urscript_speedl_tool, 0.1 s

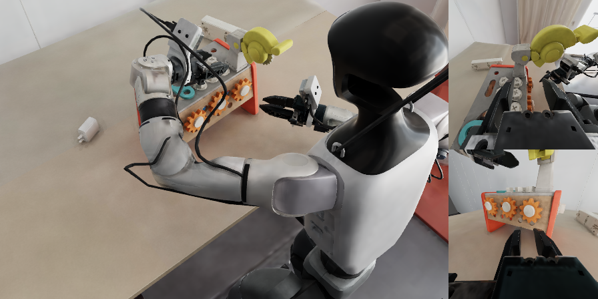R 94 681 678, -95 1 31, 31 1 95, 21. L -18 558 676, 67 35 65, 70 -3 -71, 47. Camera 780, 0 78 62, 100 0 0

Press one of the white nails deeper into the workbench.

speedl(in_tool([0.000, 0.000, 0.000, 0.00, 0.00, 0.00]), a=5) # right
rq_move(192) # right
speedl(in_tool([0.006, 0.011, -0.029, 0.00, 0.00, 0.00]), a=5) # left
rq_move(103) # left
